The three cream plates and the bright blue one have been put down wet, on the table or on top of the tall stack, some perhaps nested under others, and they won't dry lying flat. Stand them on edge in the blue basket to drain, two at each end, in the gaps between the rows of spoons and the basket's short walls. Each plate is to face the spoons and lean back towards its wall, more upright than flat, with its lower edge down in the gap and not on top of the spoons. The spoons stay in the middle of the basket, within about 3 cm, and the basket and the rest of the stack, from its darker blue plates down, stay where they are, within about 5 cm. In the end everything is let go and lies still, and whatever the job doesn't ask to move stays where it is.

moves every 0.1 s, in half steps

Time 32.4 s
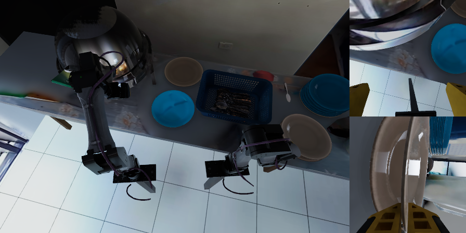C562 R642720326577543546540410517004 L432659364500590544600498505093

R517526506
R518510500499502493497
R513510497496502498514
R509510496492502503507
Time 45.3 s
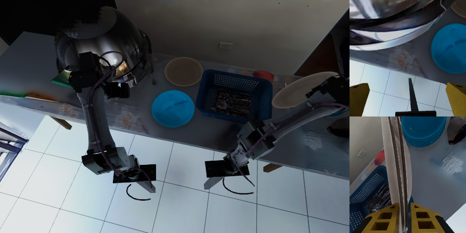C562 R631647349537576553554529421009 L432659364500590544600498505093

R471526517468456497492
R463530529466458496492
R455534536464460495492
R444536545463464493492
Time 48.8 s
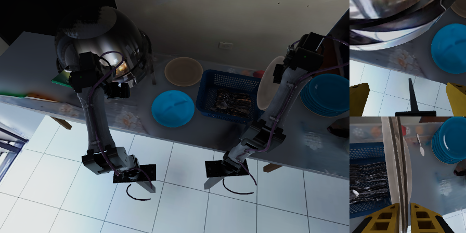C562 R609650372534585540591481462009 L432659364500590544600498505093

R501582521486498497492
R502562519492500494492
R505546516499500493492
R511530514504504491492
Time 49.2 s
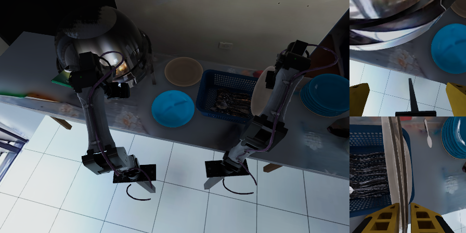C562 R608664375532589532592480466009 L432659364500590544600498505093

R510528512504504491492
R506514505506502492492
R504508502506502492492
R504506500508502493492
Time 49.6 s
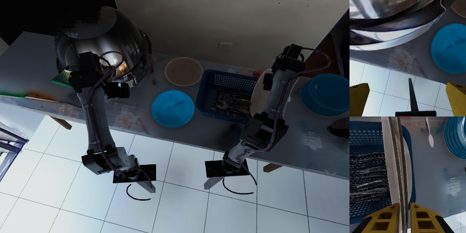C562 R609670377532590530592478466009 L432659364500590544600498505093

R503506499506502492492
R502504496505502494492
R500502496505502494492
R500502496505502494492
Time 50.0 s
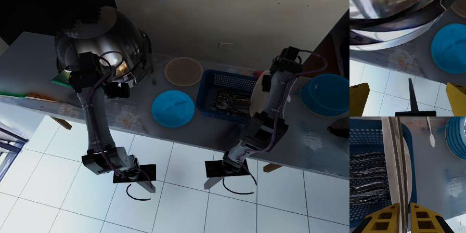C562 R609673377533589530591478466009 L432659364500590544600498505093

R500504496505502494492
R500500496504502496492
R501494494505502494492
R502488492505502494492
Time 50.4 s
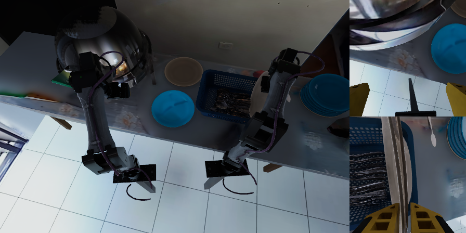C562 R609675378533589530591478466009 L432659364500590544600498505093

R502488492505502494492
R500488491504502496492
R501488489504502496492
R500488491504502496492
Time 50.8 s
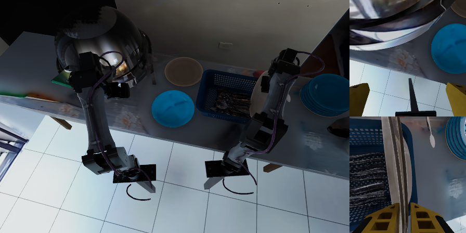C562 R609674377534589531591477466009 L432659364500590544600498505093

R501492494
R501498498
hold
R502504501
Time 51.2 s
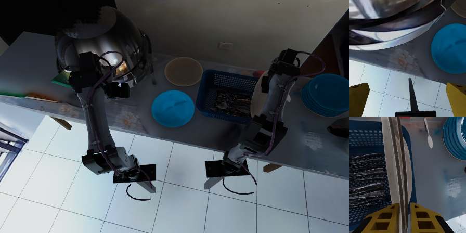C562 R609673376536588532591476465009 L432659364500590544600498505093

hold
hold
hold
R504502500501500503517
R510504498502500505517
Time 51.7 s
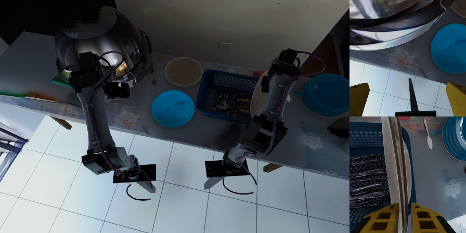C562 R609672378537587534590476464018 L432659364500590544600498505093

R526512493505500516516
R539530481504498531500
R545546478508496547500
R544556484511490555500
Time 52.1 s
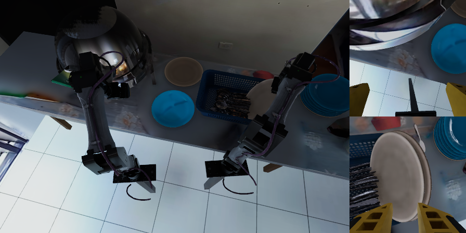C562 R620671374534585540588486456026 L432659364500590544600498505093

R531566496514484561500
R521572502518480563500
R506558501520480559505
R499538497522482554505
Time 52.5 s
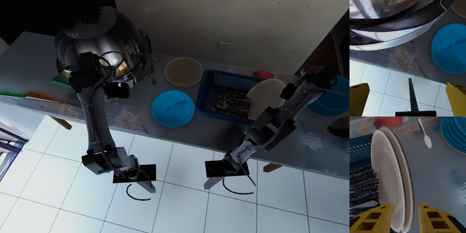C562 R629678372516586548589508455030 L432659364500590544600498505093

R487496487520484541510
R477464475517486533508
R463434461511486528506
R455422452509488527500
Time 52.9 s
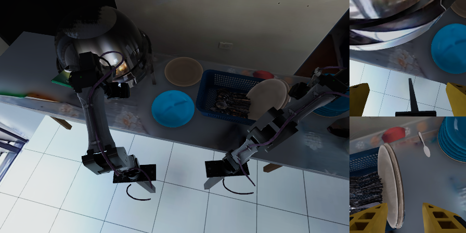C562 R634667368514580558590515458039 L432659364500590544600498505093

R448454461504488529500
R446496475497488532500
R445528486494488535500
R449530490493488532500
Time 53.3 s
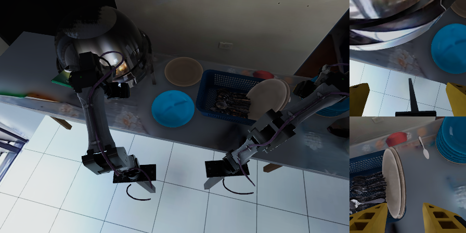C562 R632661365513579560590516459040 L432659364500590544600498505093

R456526494495488529500
R458524495495490527500
R464522495496492525500
R473524495495494522500
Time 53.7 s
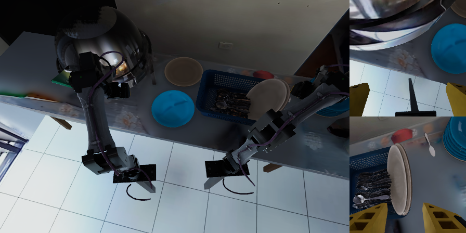C562 R629661365507579561590521462040 L432659364500590544600498505093

R480520495495496518500
R487516494495500513500
R492508494496500507500
R496502494
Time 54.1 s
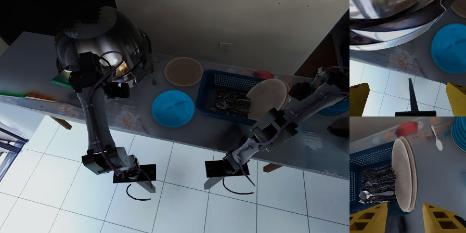C562 R627664365500581559589527463040 L432659364500590544600498505093

hold
hold
hold
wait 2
R477502506504490488500
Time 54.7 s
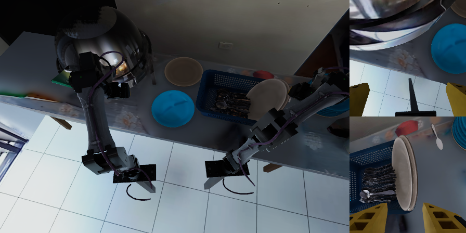C562 R627664364500581559589527463040 L432659364500590544600498505093

R449504512507478477500
R426504519512468468500
R414490524516462459500
R421482528520462452500
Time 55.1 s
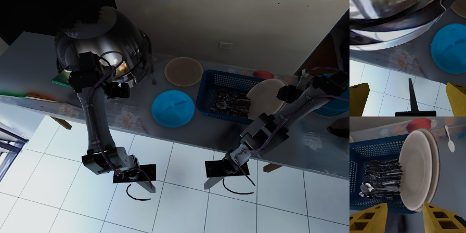C562 R615666366498579561596519478040 L432659364500590544600498505093

R426488528520462452500
R430496528517462453500
R435498528517464453500
R436500526518464451500
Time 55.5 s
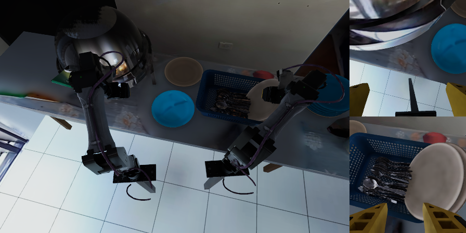C562 R600667369498574567600503500040 L432659364500590544600498505093

R435500523518466451500
R432500520520466452500
R433502518520468452500
R460500513517480462500
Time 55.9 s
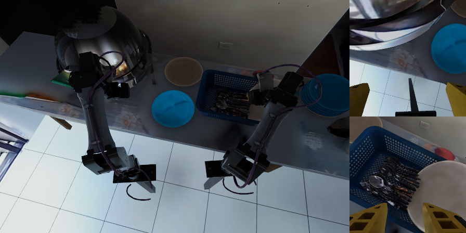C562 R586669371495570571597485521040 L432659364500590544600498505093

R462504508516482463500
R457510505518482464500
R458512503514484467500
R450510502517482466500
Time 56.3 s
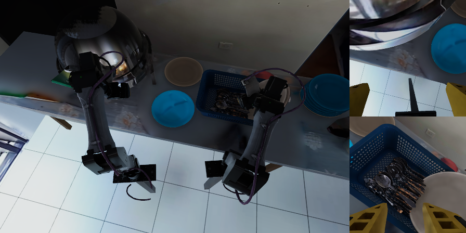C562 R576672371494568573590472533040 L432659364500590544600498505093

R452510503521482463500
R453514501519484467500
R451514500519484467500
R451512504522486466500
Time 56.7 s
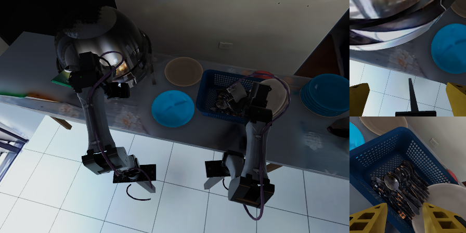C562 R565676369491566575580460545040 L432659364500590544600498505093

R455512504520488470500
R454514502522488469500
R453510503524488470500
R457510505523490471500
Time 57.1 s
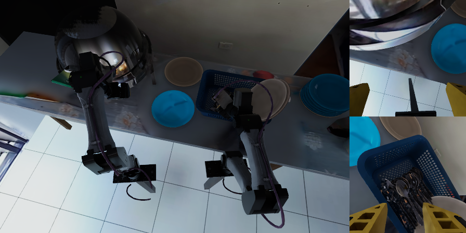C562 R552681366487564575566449555040 L432659364500590544600498505093

R457510505525490472500
R457512505527492473500
R460512504526492475500
R459514502528492476500
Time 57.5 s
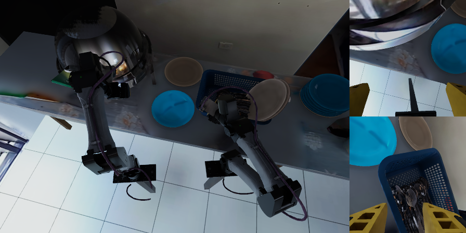C562 R541687364484563576549439562040 L432659364500590544600498505093

R460516500528492476500
R462516499529494479500
R459518497528492480500
R459520497530492481500
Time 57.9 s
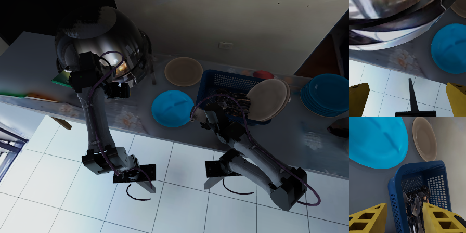C562 R532693360481561577532430564040 L432659364500590544600498505093

R460522495527492482500
R458524495526492484500
R455528495527492482500
R456528494526492484500
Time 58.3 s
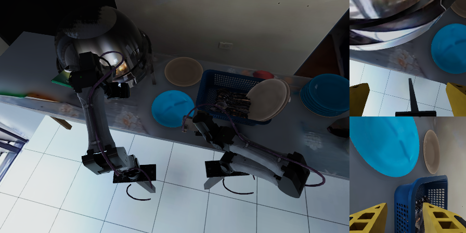C562 R523701356478560577514424563040 L432659364500590544600498505093

R453528492527490487500
R450526493528490489500
R454522495527490491500
R453522496526490493500
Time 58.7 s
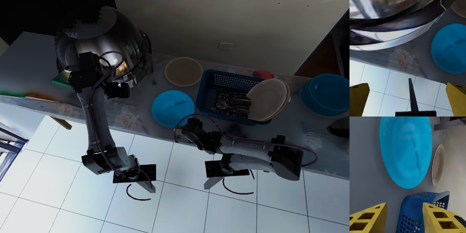C562 R514710352476560576495421561040 L432659364500590544600498505093

R453518499525492495500
R460516500524492496500
R466512505522496500500
R476506512521498504500
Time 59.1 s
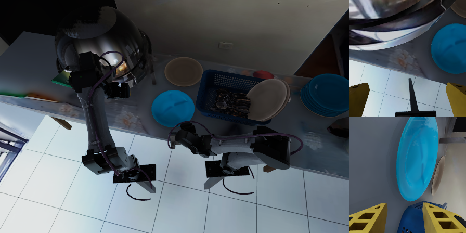C562 R508717350474559576483419557040 L432659364500590544600498505093

R478504516518500505500
R485498512517502506500
R490496515516504508500
R495496515514504507500
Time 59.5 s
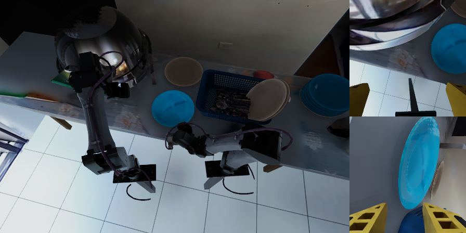C562 R504719351472558577480418554040 L432659364500590544600498505093

R498498517514506507500
R500500518513506506500
R502500519512506508500
R504498518510506507500
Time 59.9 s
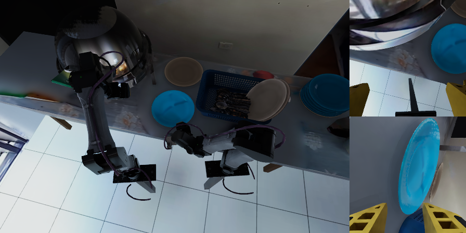C562 R503721353472556578480417553040 L432659364500590544600498505093

R507494513510506507500
R505492507509506509500
R506492505507506508500
R509494504508506506500
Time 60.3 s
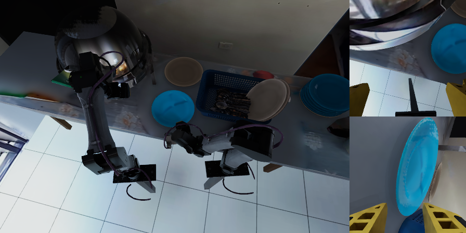C562 R502721354472555578480417552040 L432659364500590544600498505093

R509494504506506505500
R509494504506506505500
R506492505506506505500
R504492504504504504500
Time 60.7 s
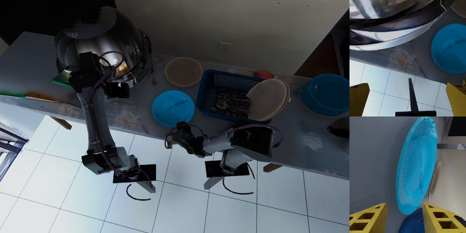C562 R503721354472553580482415550040 L432659364500590544600498505093

R504494502
R502496501
hold
hold
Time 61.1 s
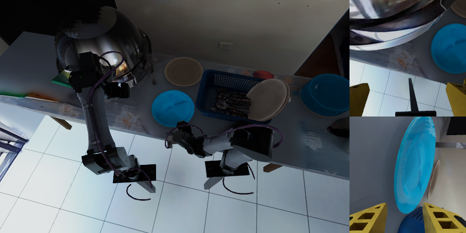C562 R503721354472553580483415550040 L432659364500590544600498505093

hold
R503508508501500498500
R504518513
R503524521504500497500
R497530523
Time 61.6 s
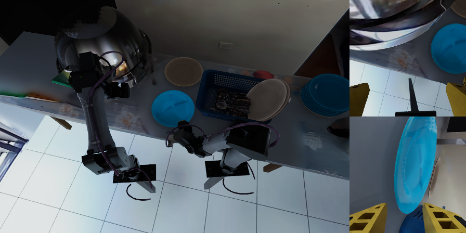C562 R505722356474552581485414549040 L432659364500590544600498505093

R487522525505496498500
R480512526506494501500
R477506529505492503500
R476502530504492502500
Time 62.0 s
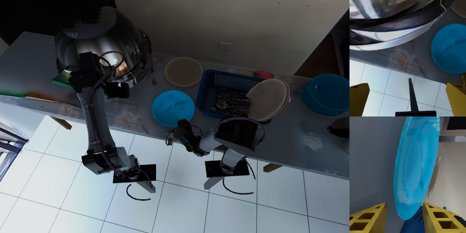C562 R505725361476549583485413547040 L432659364500590544600498505093

R474498534505492503500
R470496534505490503500
R465488534516490508500
R461480534526490511500
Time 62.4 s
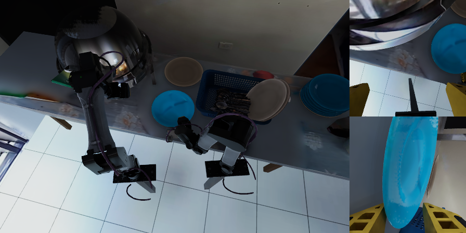C562 R504726365475546585486411543040 L432659364500590544600498505093

R464480527526490511486
R473480522521492508486
R482478518515494505475
R486476515511496505482
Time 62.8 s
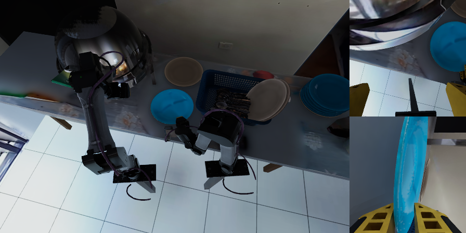C562 R501724368472538588487407535013 L432659364500590544600498505093

R488482510505496503482
R489486508504496502492
R490476506
R489464504505496503500
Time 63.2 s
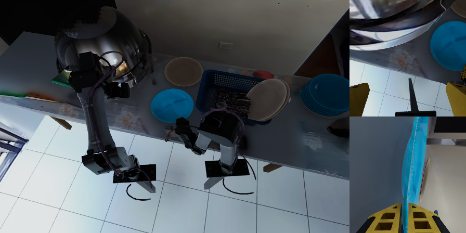C562 R502724368472538588486408536004 L432659364500590544600498505093

R489438499504496504500
R492418494504496504497
R491432496504496504497
R490460497
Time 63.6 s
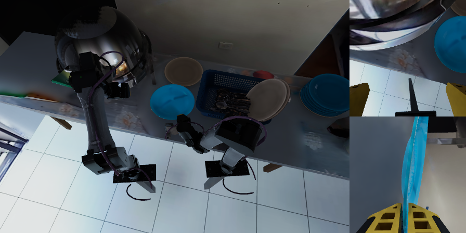C562 R502715367471535589489406534004 L432659364500590544600498505093

R489492499
R487496500
R485486504
R482482504504498504497
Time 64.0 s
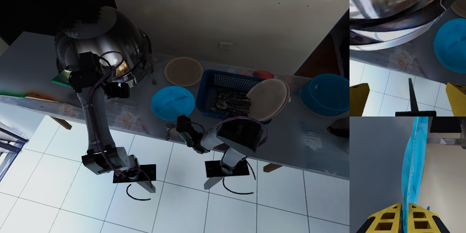C562 R503716367472538588486408535004 L432659364500590544600498505093

R482482504504498504497
R484482505504498504497
R487484507504500504497
R493488505
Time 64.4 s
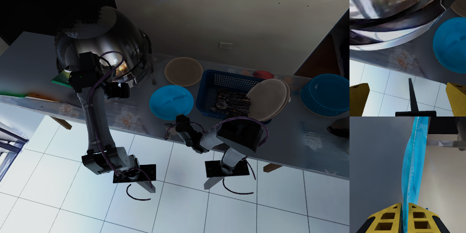C562 R501715367471537588487407534004 L432659364500590544600498505093

R496492503
R499496502
R499496502
R499496502
R499496502
hold
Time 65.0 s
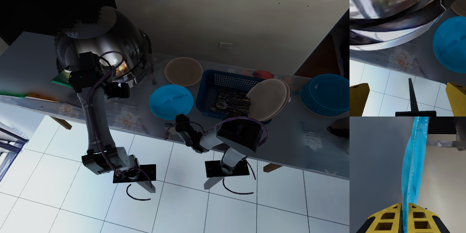C562 R501714367471536589487407534004 L432659364500590544600498505093

hold
hold
hold
hold
R504460502
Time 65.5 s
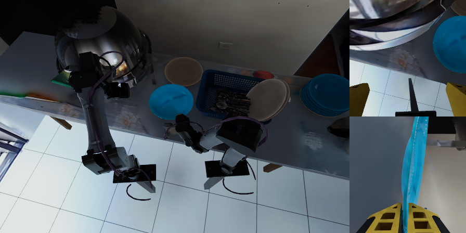C562 R501714367471536589488407533004 L432659364500590544600498505093

R505420503500504500497
R518394518500508500497
R532392530499514497497
R548438547494518490497
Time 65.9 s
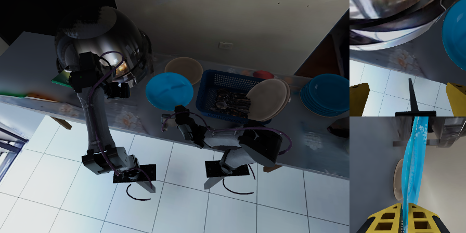C562 R500693371471528592497404528004 L432659364500590544600498505093

R562480556488522480497
R556506548486518479497
R542506555488516483497
R528504564490514488497
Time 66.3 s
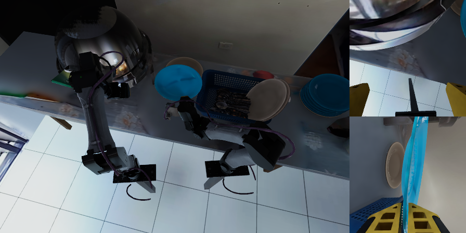C562 R508690381485531594496405531004 L432659364500590544600498505093

R523506570491514491497
R517508573492514494497
R511512577494512495497
R506512577495512497497
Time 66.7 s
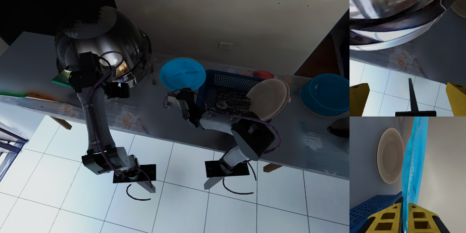C562 R511691394497533594496406533004 L432659364500590544600498505093

R503512582495512497497
R500506585498514499497
R494502582499512502497
R494508582499514502497
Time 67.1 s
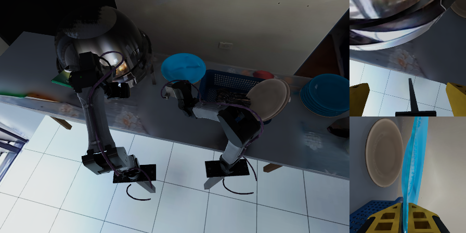C562 R509692408504534594498406534004 L432659364500590544600498505093

R496510579500516500497
R499510573500516500497
R506510550500514500497
R511510541497514501497
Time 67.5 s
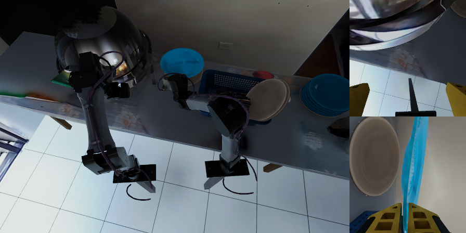C562 R507694418509533594499406533004 L432659364500590544600498505093

R511508537497512501497
R510510538497512501497
R512516530496512500497
R514520525494512499497
